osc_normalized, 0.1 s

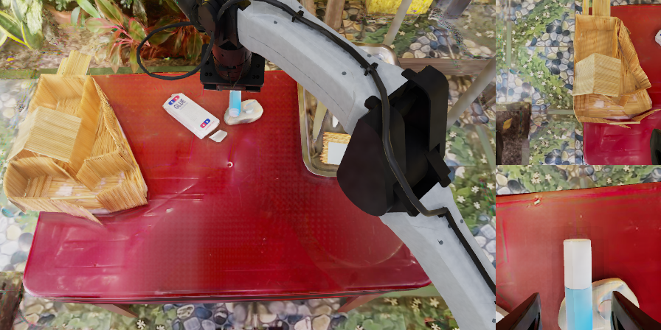R 466 18 60, 31 1 -95, -6 -100 -3, 48. L 277 360 318, 47 1 -88, 1 -100 -1, 98. Camera 45 1 568, 45 -1 -89, -2 -100 0

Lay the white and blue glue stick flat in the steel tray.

[0.001, -0.002, -0.009, -0.003, 0.004, 0.003, 0.02, 0.000, 0.000, 0.000, 0.000, 0.000, 0.000, -1.00]
